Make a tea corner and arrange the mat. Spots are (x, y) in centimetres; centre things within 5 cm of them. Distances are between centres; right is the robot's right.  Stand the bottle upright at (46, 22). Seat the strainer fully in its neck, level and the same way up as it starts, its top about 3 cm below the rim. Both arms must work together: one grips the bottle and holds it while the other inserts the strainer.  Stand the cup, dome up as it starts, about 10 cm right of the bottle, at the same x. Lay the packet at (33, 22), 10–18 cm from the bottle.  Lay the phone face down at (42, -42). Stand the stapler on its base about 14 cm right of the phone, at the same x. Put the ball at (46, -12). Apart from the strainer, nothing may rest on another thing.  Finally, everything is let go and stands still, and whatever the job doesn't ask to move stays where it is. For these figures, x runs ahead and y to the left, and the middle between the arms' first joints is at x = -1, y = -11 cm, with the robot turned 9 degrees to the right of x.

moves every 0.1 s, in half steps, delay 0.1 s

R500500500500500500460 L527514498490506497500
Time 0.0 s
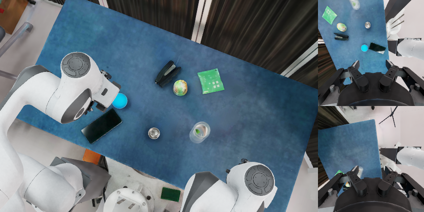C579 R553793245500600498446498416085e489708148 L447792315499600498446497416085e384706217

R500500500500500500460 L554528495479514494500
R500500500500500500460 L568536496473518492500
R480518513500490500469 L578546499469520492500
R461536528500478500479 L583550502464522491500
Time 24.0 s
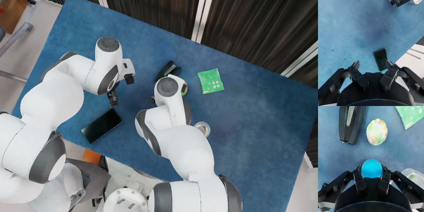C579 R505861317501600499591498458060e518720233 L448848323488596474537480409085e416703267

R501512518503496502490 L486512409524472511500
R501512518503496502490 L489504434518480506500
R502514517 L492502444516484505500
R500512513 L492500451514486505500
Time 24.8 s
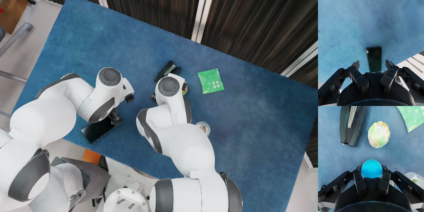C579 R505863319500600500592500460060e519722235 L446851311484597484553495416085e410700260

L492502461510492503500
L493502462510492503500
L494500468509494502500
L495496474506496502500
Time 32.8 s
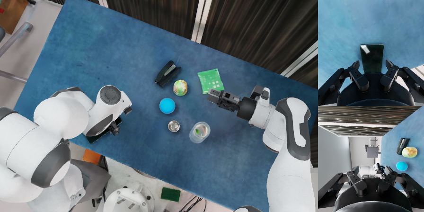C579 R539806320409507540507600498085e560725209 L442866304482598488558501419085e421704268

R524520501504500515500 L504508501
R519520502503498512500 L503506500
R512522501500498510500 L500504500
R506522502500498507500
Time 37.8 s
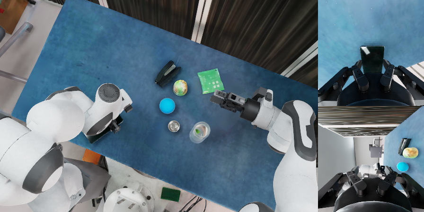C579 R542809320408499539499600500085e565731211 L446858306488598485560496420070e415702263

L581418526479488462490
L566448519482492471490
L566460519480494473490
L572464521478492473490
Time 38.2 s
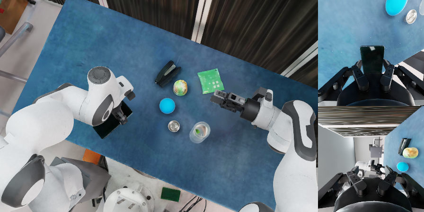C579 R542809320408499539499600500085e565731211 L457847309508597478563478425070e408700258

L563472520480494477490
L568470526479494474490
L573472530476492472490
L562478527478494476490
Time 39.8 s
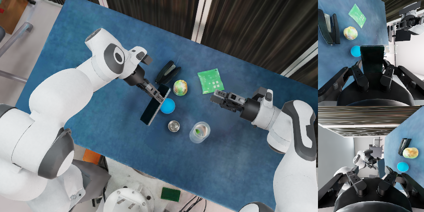C579 R542809320408499539499600500085e565731211 L498825321563560450542420458070e423706273

L568480533474496478490
L572478534472496474490
L562480527474498478490
L566480532474498475490
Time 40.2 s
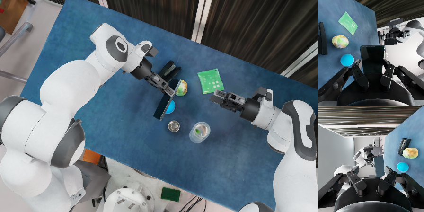C579 R542809320408499539499600500085e565731211 L509820325572545447532411469070e428710278

L570478533470500473490
L561482528474500478490
L563482530472500477490
L563484530472500477490
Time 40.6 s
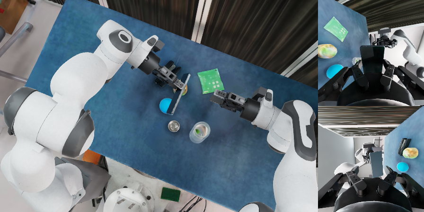C579 R542809320408499539499600500085e565731211 L518815329578528445520404479070e433715285

L561482526471502478490
L543492520478504486490
L536494519480504490490
L532494517482504491490
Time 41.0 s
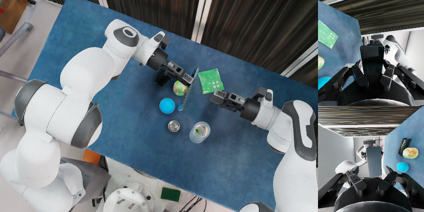C579 R542809320408499539499600500085e565731211 L526812332581515444509401487070e436720290

L529490514480502490490
L528492513480504493490
L522496511481504496490
L520498510482504497490
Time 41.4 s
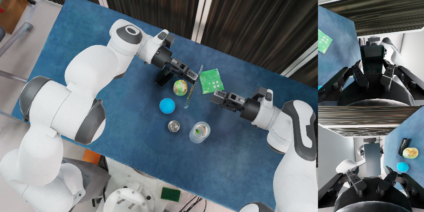C579 R542809320408499539499600500085e565731211 L530810333582507444503400492070e438722292

L517498510482504497490
L518498509482504497490
L517498508484504498490
L511500506486506499490
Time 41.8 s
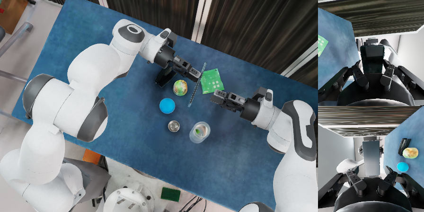C579 R542809320408499539499600500085e565731211 L533809335583503444500400495070e438724294

L506502505487506500490
L503504502488506503490
L500506503488504503490
L500506500488504503490
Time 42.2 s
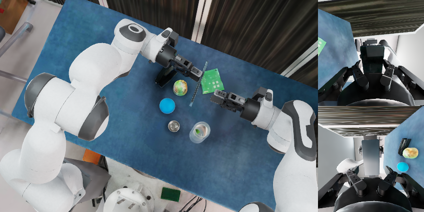C579 R542809320408499539499600500085e565731211 L533808335583502444499400496070e439725295

L500506500489504504490
L500506500490504503490
L502504501493504502490
hold
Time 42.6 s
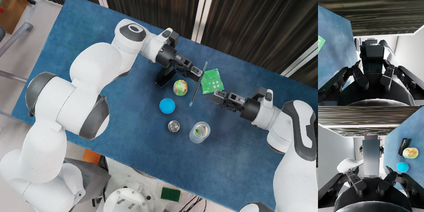C579 R542809320408499539499600500085e565731211 L534809335582500443500400501070e439726296

hold
hold
hold
L497500498
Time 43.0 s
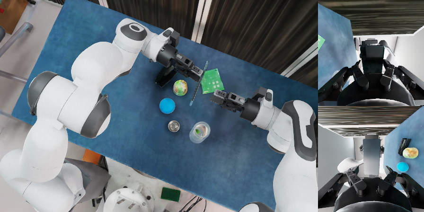C579 R542809320408499539499600500085e565731211 L534809335582499443500400502070e440727296

L495500496
L495500496
L495500496
R490476487 L482488477
R479452472 L471474456
R471432456 L458460439
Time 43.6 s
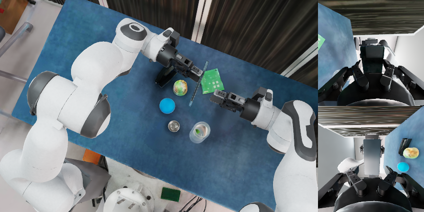C579 R542807320408498540498600500085e564730209 L533809334581499442501400502070e439726295

R475440456 L462462444
R467440440 L456456435
R460442430 L453454430506496499490
R453444422 L449454424506496499490
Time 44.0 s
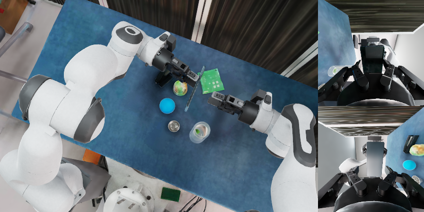C579 R538799315408498540498600500085e560723205 L529803328581499441501400503070e435721291

R462456434 L456464435506496499490
R462472437 L462468441506494499490
R466482442 L467476448507494500490
R468488446 L469482452507494500490
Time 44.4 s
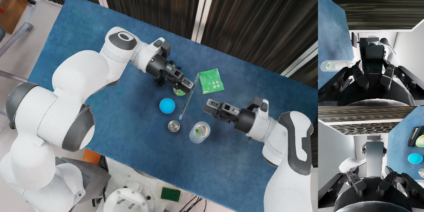C579 R533795307408499540498600498085e553716202 L524798320580498440500400504070e431715286

R472488451505500496500 L472486457507494500490
R477488458505500496500 L476490465509494502490
R480486463507500498500 L480494470509494502490
R482484467507500498500 L482496474509494502490
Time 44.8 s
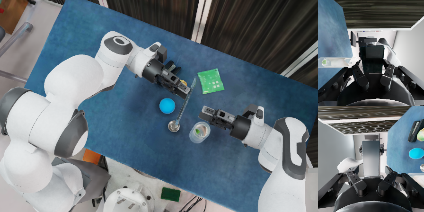C579 R530796302408500540498600497085e549713200 L521795316580497440500400504070e428711282

R484484471507500498500 L484496475509494502490
R484486471507500498500 L484496475509494502490
R486486472508500496500 L484496475509494502490
R488484476508500496500 L486500479509496502490
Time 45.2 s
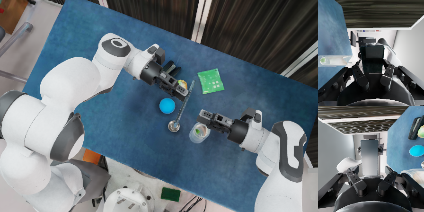C579 R528796299408500540499600496085e546711199 L519794314580497441500400504070e426710280

R492484481508498499500 L489502484509496502490
R495484486508498499500 L491504488507494500490
R497484490508498499500 L493506490507494500490
R497486490508500499500 L494508491507494500490
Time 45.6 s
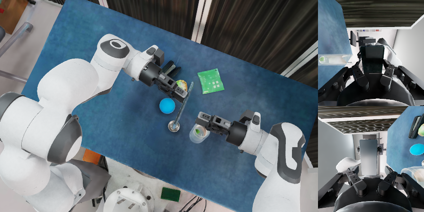C579 R527795298408501540499600496085e545710198 L519793313580498440500400504070e425709279

R497486490508500499500 L494506491507494500490
R499488492507500498500 L496504492506496502490
R500492493 L498500493
R501494496 L500498497
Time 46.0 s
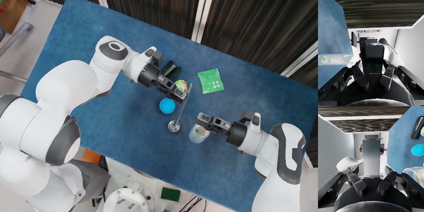C579 R526794297408500540499600500085e544709198 L518794312581500442500400501070e424708278

hold
hold
L502502504
L502502504
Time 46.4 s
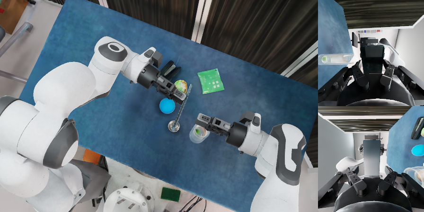C579 R526793297408500540500600500085e543709198 L518794311581501442501400500070e424707277

L503502502
L503502502
L503502502
L503502502
R477502510500498500500 L503502502
R460502517 L503502502
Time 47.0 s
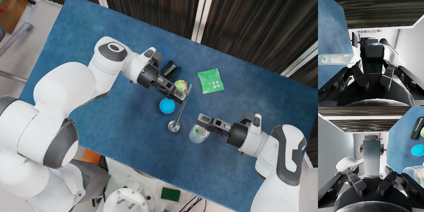C579 R527793297408500540500600500085e542709198 L518794311581501442501400500070e424708277

R456502519498496499500 L503502502
R451504518 L503502502
R457506518499496494500 L502502504
R462506517498498493500 L502500504
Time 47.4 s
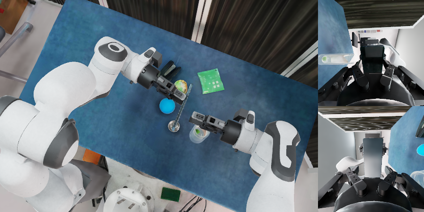C579 R520792299407498538498600501085e542709199 L518794311581501442501400500070e424708277

R474508515498500493500 L502498504
R478508513498502493500 L502498504
R480510513498502493500 L503498502
R479510512496502492500
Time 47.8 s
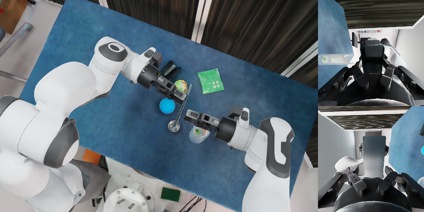C579 R517792300407498537498600501085e540708200 L518794312582500442501400500070e424708277

R479510512496500492500
R478510513497500490500
R478510513498500493500
R483510512498502493500
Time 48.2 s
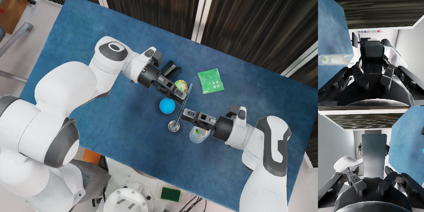C579 R514792301407499536499600501085e539708201 L518794312582501442501400500070e424708277

R488510509498502493500
R492510507498502493500
R492510507498502493500
R492510507498502493500
R492510507498502493500
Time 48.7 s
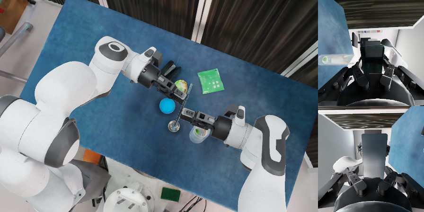C579 R514792301407499537500600500085e539708201 L518794312582501442501400500070e424708277

R492508507
R494506505 L498496499
hold
hold
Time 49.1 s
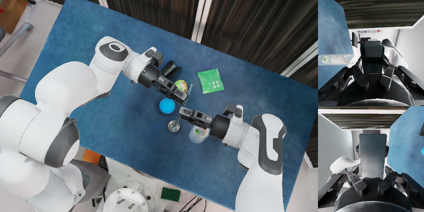C579 R512794302407502537502600500085e538707201 L518794312581501442501400500070e424708277

R504498498
R504498498
R504498498
R504498498
R504498498
R504498498
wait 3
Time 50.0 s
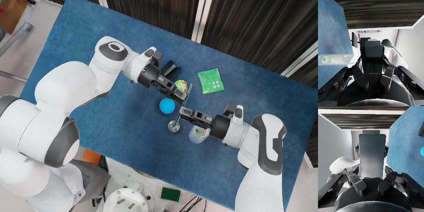C579 R513794302407503537503600500085e538707201 L518794312582500442500400500070e424708277

hold
hold
R498498499500498503460
R498498499500498503460
R498498499500498503460
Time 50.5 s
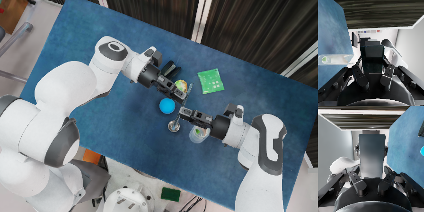C579 R513794302407503537503600500071e538707201 L518794312582500442500400501070e424708277

R500498500500498503460
R498498499500498503460
R498498499500498503460
R498498499500498503460
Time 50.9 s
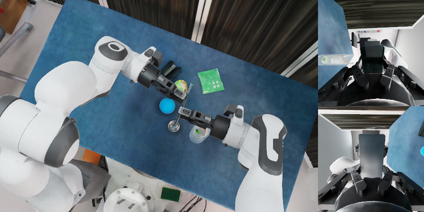C579 R513794302407503538503600500070e538707201 L518794312582500442500400501070e424708277

hold
hold
hold
hold
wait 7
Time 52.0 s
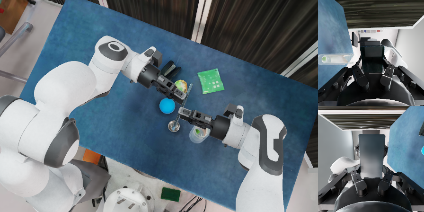C579 R513793302407502537501600499070e538708201 L518794312581500442501400501070e424708277

hold
hold
hold
hold
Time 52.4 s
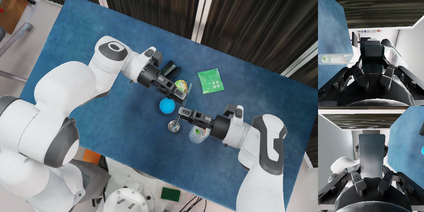C579 R513793302407501537501600499070e538708201 L518794312581500442501400501070e424708277

hold
L503502500501498498516
L503502500501498498516
L503502500501498498516
R502504504 L500502500500498500510
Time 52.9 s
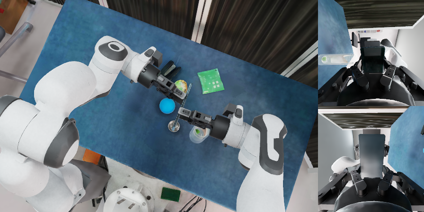C579 R512792301406499535499600500070e539708201 L518793312582500442500400500083e424708277

R508508506499504494490 L500504497
R508506506499504494490 L500504497
R508506506499504492490
R505506506498504493490
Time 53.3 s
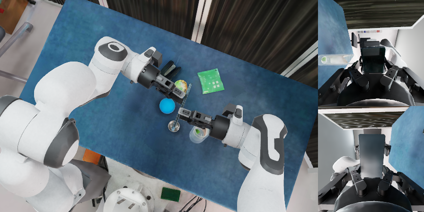C579 R513793301407499536499600500070e539708201 L518794312582500442500400501085e424708277

R502506504499502494490
R499504502
hold
hold
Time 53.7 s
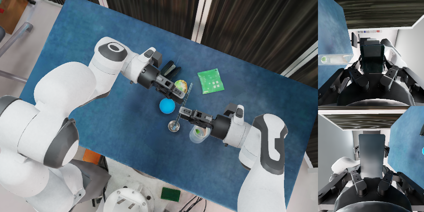C579 R513793302407501537501600500070e539708201 L518794312582500442500400501085e424708277

R497500498 L481504516503500500500
R497500498 L460504530
R526500492498500496490 L450512533511500496500
R557500488498500493490 L444520531518502493500
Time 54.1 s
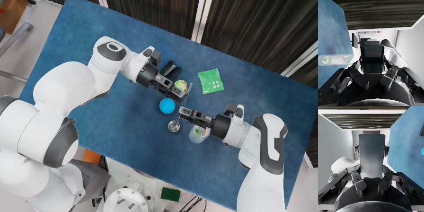C579 R513793302407502537502600500070e539708201 L516794314583501444500400499085e423708277

R566500485498500493490 L454520518518504493500
R583498502492500487490 L469524504519506492500
R588496516489500482490 L483526492522506491500
R586496529486500479490 L490530487523506490500
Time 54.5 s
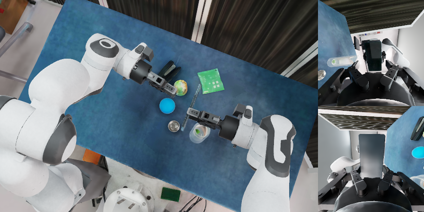C579 R523794302408510537510600499070e539708200 L512796317584503445496401489085e422708278

R587498540482500474490 L494536485524506491500
R588502546482498471490 L496540485529506492500
R576504542482498474490 L500538487526506492500
R581506536480500473490 L501540486529506492500
